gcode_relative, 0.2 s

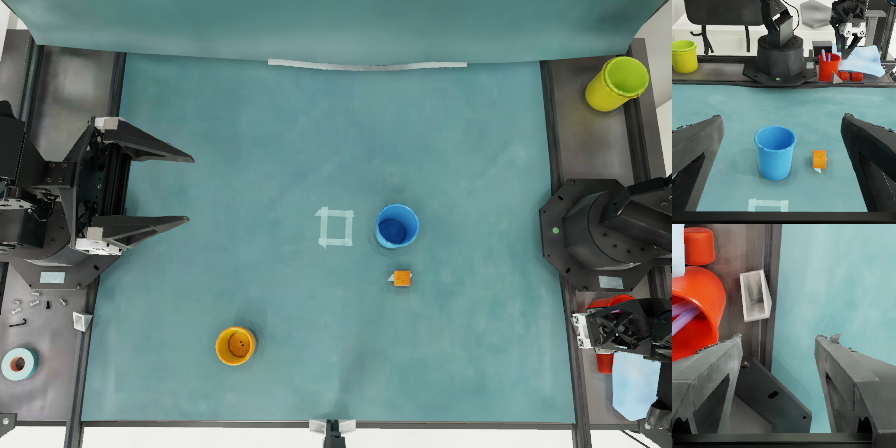R -154 -404 121, -1 0 -100, -9 100 0, 39. L -3 180 309, -1 -100 -4, -100 1 2, 66. Camera -146 3 788, 21 -1 -98, 1 -100 1

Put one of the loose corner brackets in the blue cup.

T1 G91 G1 X-2.1 Y-3.7 Z-20.6 A-0.3 B-0.1 C-0.2 S39.5
